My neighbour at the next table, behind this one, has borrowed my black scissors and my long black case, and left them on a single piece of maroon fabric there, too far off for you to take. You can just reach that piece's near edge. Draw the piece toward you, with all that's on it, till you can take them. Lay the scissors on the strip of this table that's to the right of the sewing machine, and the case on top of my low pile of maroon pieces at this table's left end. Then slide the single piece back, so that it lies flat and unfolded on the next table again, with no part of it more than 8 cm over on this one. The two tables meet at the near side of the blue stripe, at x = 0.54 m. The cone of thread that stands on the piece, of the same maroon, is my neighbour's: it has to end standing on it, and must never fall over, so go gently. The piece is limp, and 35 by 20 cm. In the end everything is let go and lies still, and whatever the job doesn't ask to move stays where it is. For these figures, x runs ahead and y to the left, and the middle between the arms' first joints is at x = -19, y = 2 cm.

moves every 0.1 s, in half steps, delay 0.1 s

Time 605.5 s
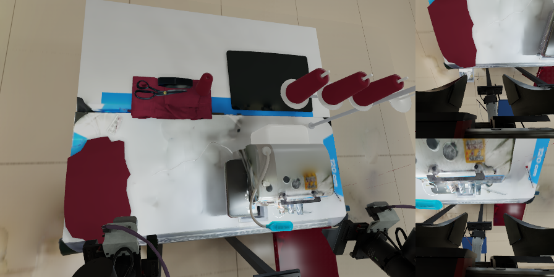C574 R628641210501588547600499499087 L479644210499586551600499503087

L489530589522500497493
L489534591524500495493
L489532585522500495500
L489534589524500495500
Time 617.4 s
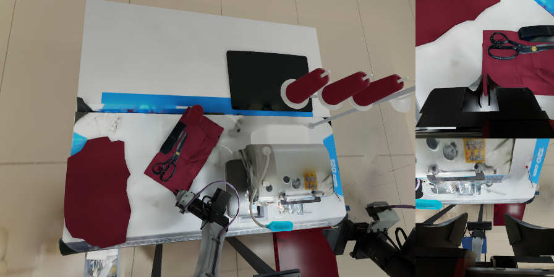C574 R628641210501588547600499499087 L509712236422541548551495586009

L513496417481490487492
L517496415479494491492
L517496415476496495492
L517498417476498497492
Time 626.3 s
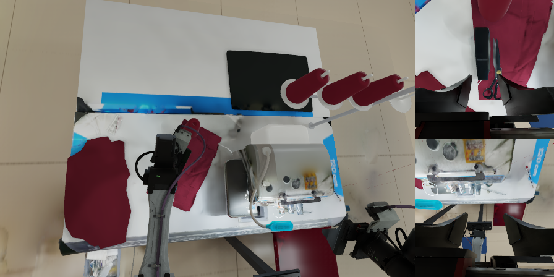C574 R628641210501588547600499499087 L503698269520588543591500458064

L492458529516500493500
L495462524516500495500
L501474516512502497500
L505482512508502498500
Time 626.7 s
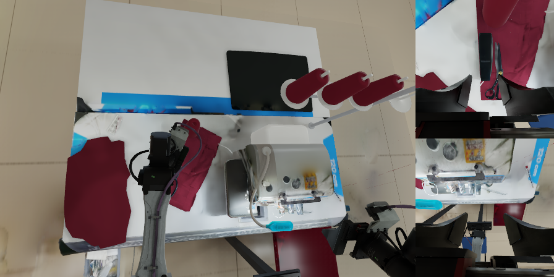C574 R628641210501588547600499499087 L501695271523585547591498458064

L503482510508500500500
L500484508506500500500
L500484508506500500500
L500486504
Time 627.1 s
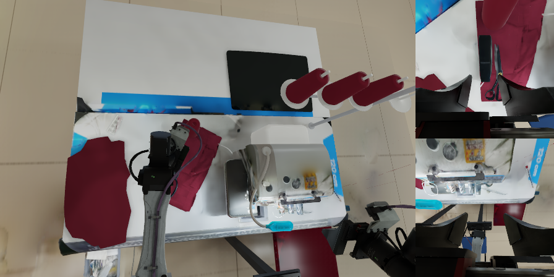C574 R628641210501588547600499499087 L501695272524584548591498458064

L500488502
L500488500
L500490500
L500492498
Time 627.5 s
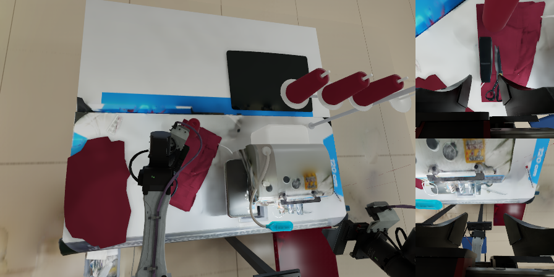C574 R628641210501588547600499499087 L502694273524584549591499457064

hold
hold
hold
hold
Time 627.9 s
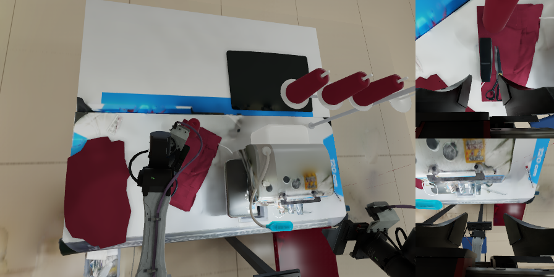C574 R628641210501588547600499499087 L502693273524583550591499457064

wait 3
L502524502
L504542506498498502500
L507570510498496502495
L509592512496496502495
L507600514496496502500
L505604516494496502500
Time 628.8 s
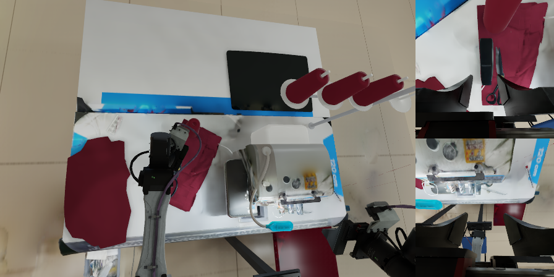C574 R628641210501588547600499499087 L502697274524582552591500457060

L507606510492496502500
L506606502488496503500
L506590496488496503500
L506574496490496503500
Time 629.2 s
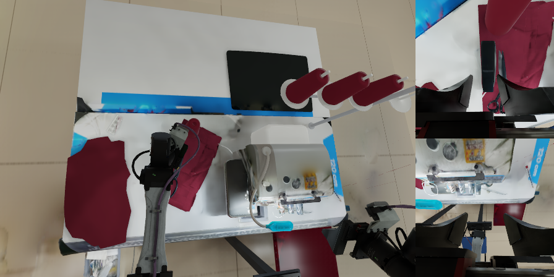C574 R628641210501588547600499499087 L502703276524581553591501457060

L506566494490496503500
L506566492488496503500
L505564490486496503500
L505564490486496503500
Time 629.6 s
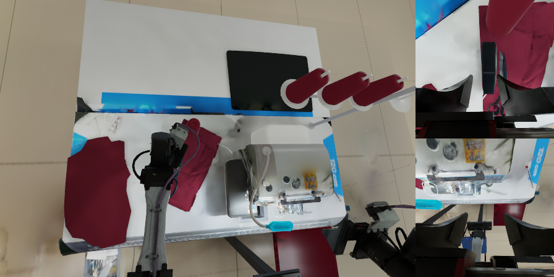C574 R628641210501588547600499499087 L502704277524581554591501458060

L503558490488496503460
L502540492492496502460
L498516496496496500460
L498512496496498500463
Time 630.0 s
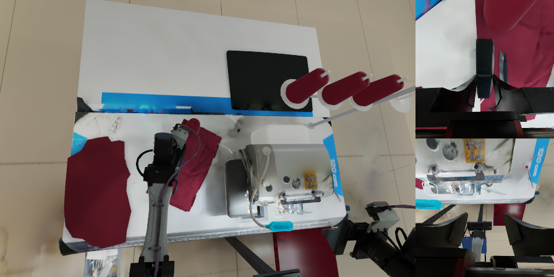C574 R628641210501588547600499499087 L503710276523583551591500459038

L498512494496500500463
L498512494496500500463
L498492492
L495470488
L495438484
L493404480
L491386481
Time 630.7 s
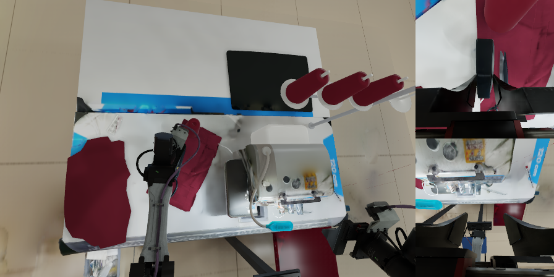C574 R628641210501588547600499499087 L503709275523584550591499459038

L491374485
L493390486
L495404490508502500490
L496414492510502499490
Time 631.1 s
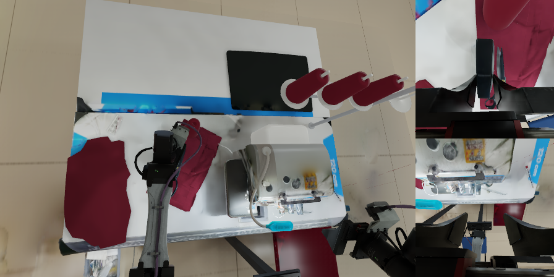C574 R628641210501588547600499499087 L502704274522586546591498459038

L498414498512502499490
L498412500512502499490
L498412500514502499490
L498416504514502499490
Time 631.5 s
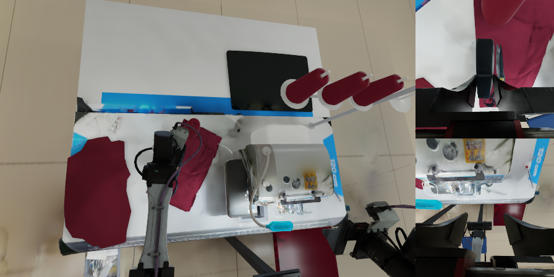C574 R628641210501588547600499499087 L502703272522587544591497460038

L498430506514502499490
L498456506510500499490
L498490502
L498510498
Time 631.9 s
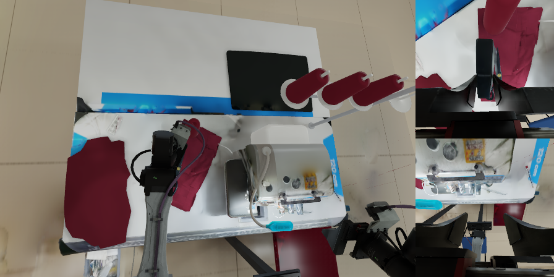C574 R628641210501588547600499499087 L502691273522583551591500459038

L498514498
L498514498
L498514498
L498514498
L498514498
L500514498
L500514498
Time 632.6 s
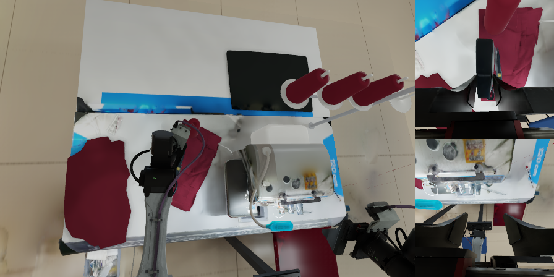C574 R628641210501588547600499499087 L502691273522583551591500460038

L502514498
L502510500
L502506504
L502504504
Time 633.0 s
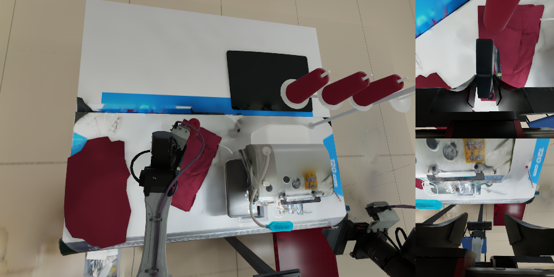C574 R628641210501588547600499499087 L502692273522584550591500460038

L500504504
L500504504
L502504504
L478502493500496500490
L455500485500490500490
R484494499506496502500 L430496472500484500490
R470488498512494501500 L416474471504480500490
R464484498514494501500 L427446480512482499490
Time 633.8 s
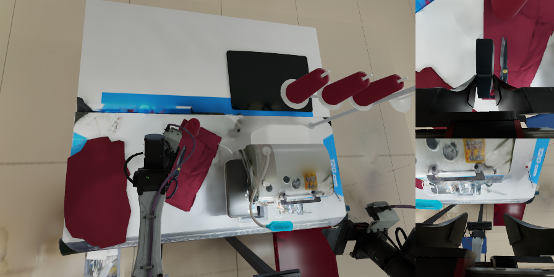C574 R628641210501588547600499500087 L495699268520587545593497465038

R444474497522490503500 L429430486518482501490
R434468500528490504500 L429434484518480501490
R436470500528492504500 L435446482514482501490
R430470508528496504500 L429458480512480501490
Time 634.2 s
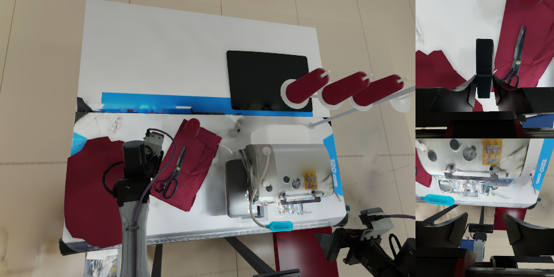C574 R618639209496584554600500508087 L482696264515587548597498474038

R427474518526502502500 L425464480512480503490
R433480522522504503500 L433464482512480503490
R435484526522510503500 L427462484512480503490
R436484528522514503500 L423462487514478503490
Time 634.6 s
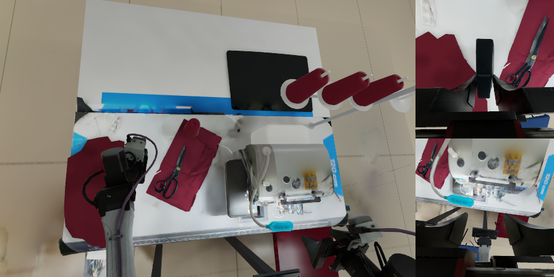C574 R606637210491579561599500515087 L471697259510587549599498484038

R437484526522514503500 L429464486512480503490
R438482530522516505500 L425470484512480503490
R436488536522518503500 L423472487512480505490
R440490536518516503500 L431474488512482505490
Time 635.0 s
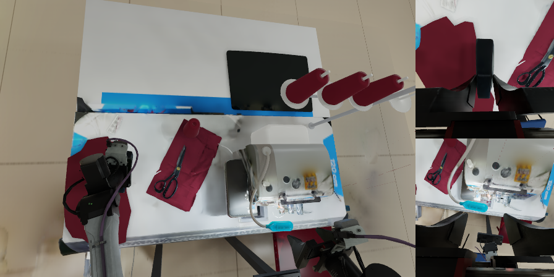C574 R594635212490574567599500515087 L458699256505586550600498494038

R434496542516518503500 L425474488512480505490
R433496544518518503500 L421476489512480505490
R434490540518518503500 L429478490510480505490
R432484542520518505500 L439492490508484506490
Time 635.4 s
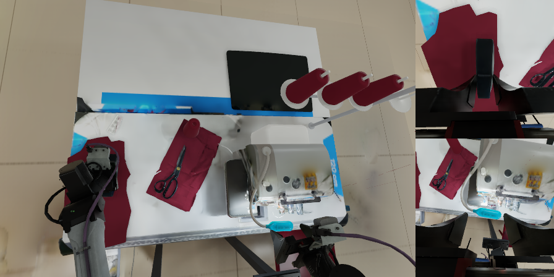C574 R582638215492571570599498513087 L446700253499586552600498504038

R429480544522518507500 L449508493506486504490
R434480542522516507500 L460516494506488504490
R432486542520516507500 L472526498504490504490
R429490544520518507500 L482536501504494502490
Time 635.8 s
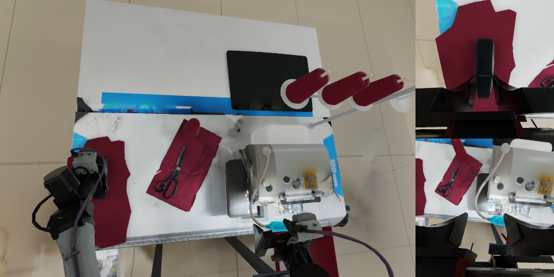C574 R571639219495568573599497510087 L439702250495585553599499510038

R432488542520516507500 L490538505
R430498542520516507500 L492536506
R433502544520516507500 L492532506
R436500542520516507500 L492526506
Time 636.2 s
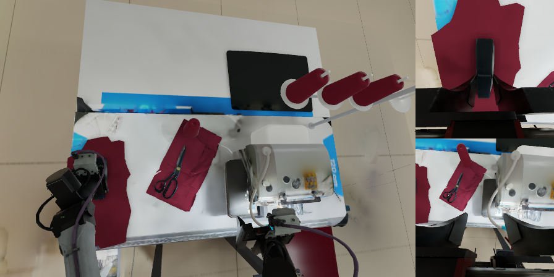C574 R560641224498564576600496506087 L438706250494584554599500511038

R433508544518514507495 L494522502500496500530
R433514546518514507495 L496522502500496500530
R438512542518514507500 L496520500500496500528
R438520542518514507500 L498514498
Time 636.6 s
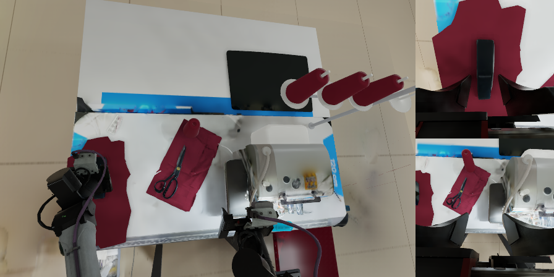C574 R550647229500561579600496503083 L438708251494583555599500511067

R436524544518514507500 L496508498
R442520544518514507500 L496506498
R442528544518512507494 L498490494
R444532543518512507494 L498472492
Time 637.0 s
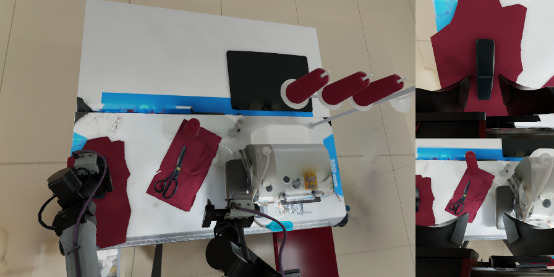C574 R541654234503559581600496499082 L438708251494583555599500511068

R448528541516512507500 L497462490
R450542541514512505500 L503438482502498500500
R448548543514512505500 L509410475504502500500
R454540539516510505500 L511396477508502502500
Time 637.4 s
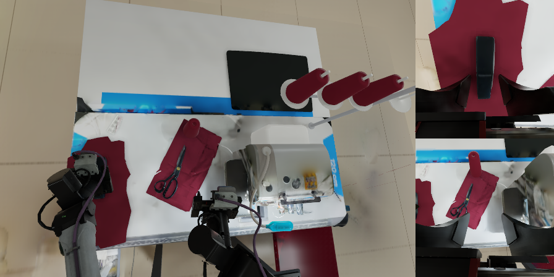C574 R535662239505556582600496496077 L438708250494584554599499511068

R452542539516510505492 L522398473516510501500
R452546541516512507492 L534414468520516499500
R456544537514512505495 L540440462518518497500
R454550539514510505500 L542454469520520499493
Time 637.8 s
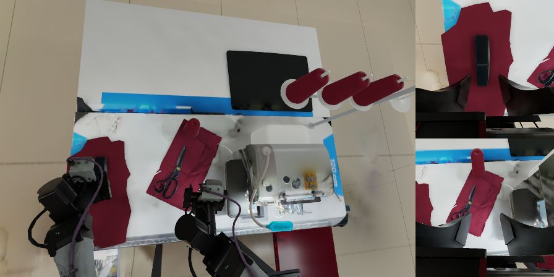C574 R529672244508554584600496494070 L440696245497581559600499507068

R452548539514510505500 L541456478526522500493
R456540537514510507500 L535454486528520502495
R456542535514510505493 L531446490530520502500
R462540530514510505493 L526444496532518504500
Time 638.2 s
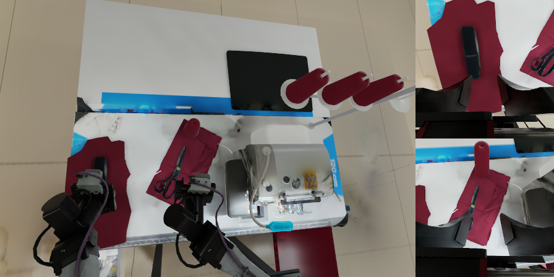C574 R523682249510553585600496491068 L447695239504577563600496498061

R464534528514510505495 L526450496530518504500
R467530524512510503500 L524454497526516504500
R475516520510508503500 L516458503522512505500
R479512515510508503500 L512460503518510503495
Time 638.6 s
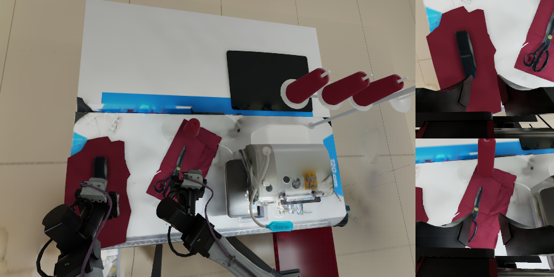C574 R519689253511551585599497489063 L451692237509571570599496491061

R483512511510508503500 L512462501518508503495
R483514513510508501500 L512464497516508503500
R483516511508506502500 L512466497516508503500
R485516511508506502500 L510464499516508503500
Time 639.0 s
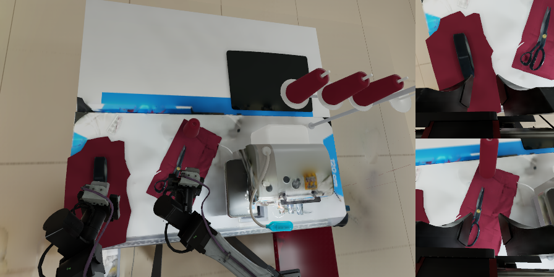C574 R517691255512550586599498488062 L452691236512568572599496487056

R485514509508506502500 L510466499516506503500
R483514511508506502500 L510466499514506503500
R485510509508506502500 L508466500514506503500
R490508505508506502500 L504466504512504503500
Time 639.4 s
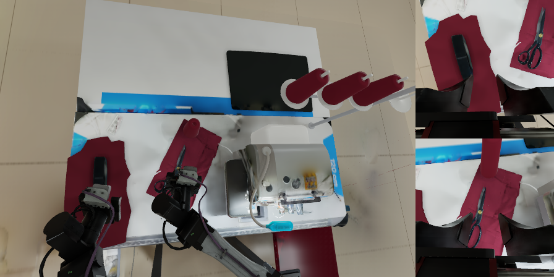C574 R516694256512549586599498488062 L454691236514566573599496485056

R494504502508506500500 L504470502510504503500
R494504502508506500500 L504472502510502503500
R494504500508506500500 L504472502510502503500
R494504500506506500500 L502474502508502504500
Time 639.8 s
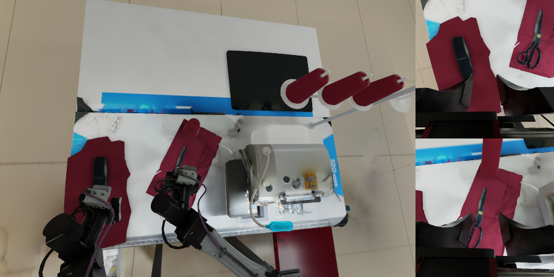C574 R516694257512549586599498487062 L454689235514565575599497484056

R494504500506504502500 L500484504506502502500
R496502502 L500494502
hold
hold
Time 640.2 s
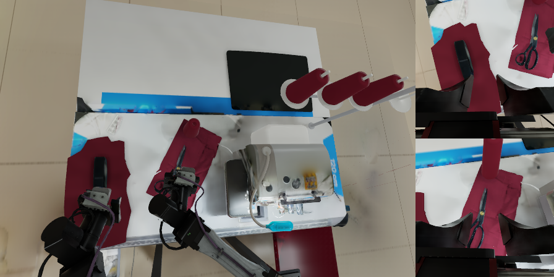C574 R514694257513546588599499485062 L454687236514563577599499483056

R502506500
R502506498
R502506498
R502506498
R502506498
R502506498
R502506498
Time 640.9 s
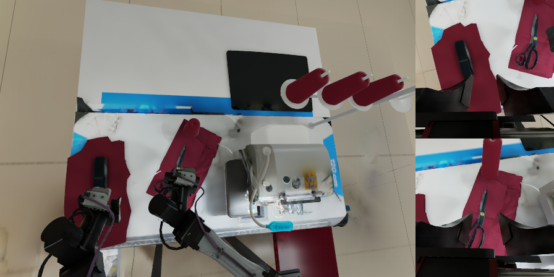C574 R514694257514546588599500485062 L454687236514563577599499483056

R502504498
hold
hold
hold
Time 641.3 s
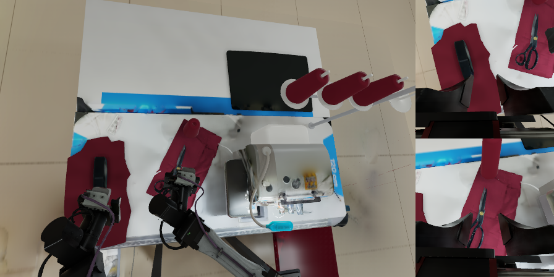C574 R515695257514546588599499485062 L454687236514563577599499483056

hold
R494516504498502500500
R490534507
R483556511500504500500
R483570513500506498500
R481564515502506502500
R485554513504504504500
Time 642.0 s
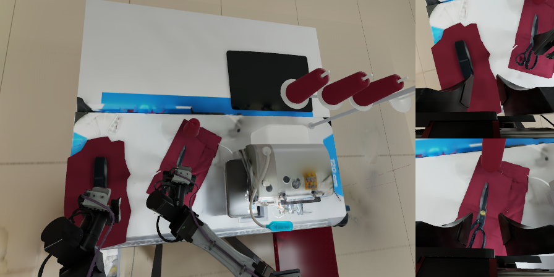C574 R513706258516548586599497484062 L454687236514563577599499483056

R491538511504504504500
R491530513506504506500
R493532510504502504500
R494536508
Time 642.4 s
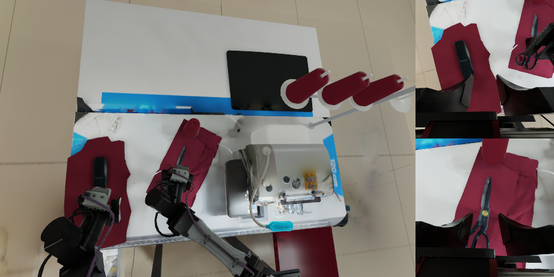C574 R512712259517547587598498482062 L454687236514563577599499483056

R496536504
R498536500
R500536498496498498460
R500536498496498498460
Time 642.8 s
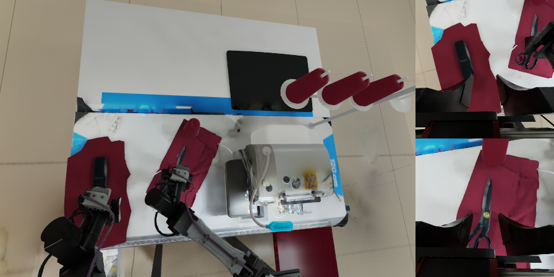C574 R512712260517544588598500481054 L454687236514563577599499483056

R500538496494498496460
R502538494492496496474
R502536494492496494475
R502536494492496494475
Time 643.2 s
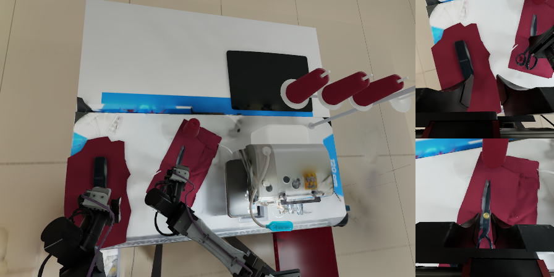C574 R511712261517543588598502480026 L454687236514563577599499483056

R504510492492496494490
R507486490492496494490
R511458483492496494490
R515430479492496494490
R515422479492496496490
R524400467494494496490
R528378460498492500490
R526366462502492504490
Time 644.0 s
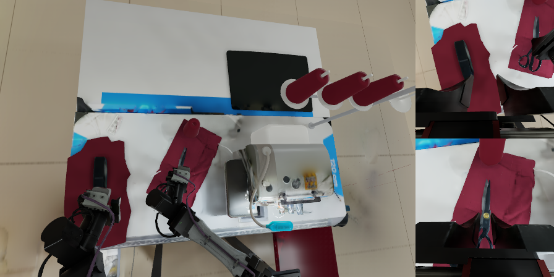C574 R515712257519547586598496481026 L454687236514563577599499483056

R518344465507492510490
R501350482511492513490
R507342478513492513490
R509348477513492513490
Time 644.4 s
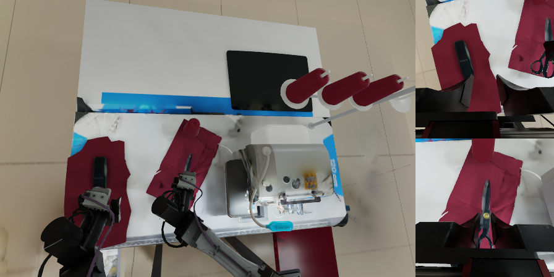C574 R519705251517550585598492484026 L454687236514563577599499483056

R520344467513490511490
R507356480513492515490
R511348475515492515490
R509352477515492517490
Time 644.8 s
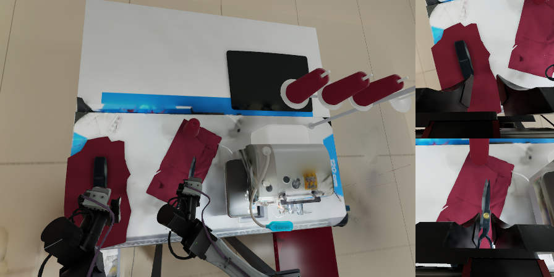C574 R523697246515551585599492487026 L454687236514563577599499483056

R520348467513492513490 L518504495502502500500
R511360477513492515490 L518504495
R516356471513492513490 L533506490504504502500
R520364469513492511490 L538502492506504502500
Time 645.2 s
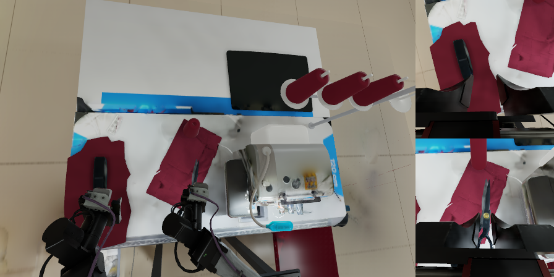C574 R525688243512550586599494490026 L455688235514563577599498483056

R530360460511490509490 L561504488510506501500
R533350454511490511490 L575506487512508501500
R526366466511492511490 L558504491510506501500
R526372468511494511490 L546500495510502501500
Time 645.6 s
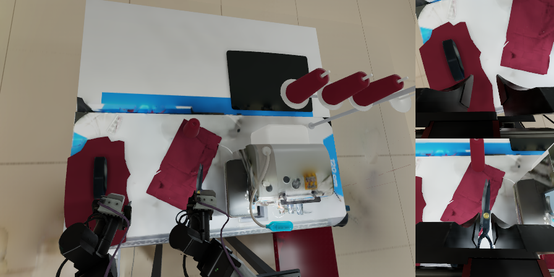C574 R529679237508550586600494493025 L464690232518561577597499477056

R532378464509492510490 L550500497512502501500
R541374453508490508490 L571508488512504501500
R543368451508488508490 L571508486512504501500
R547360449511488509490 L569504488514504501500
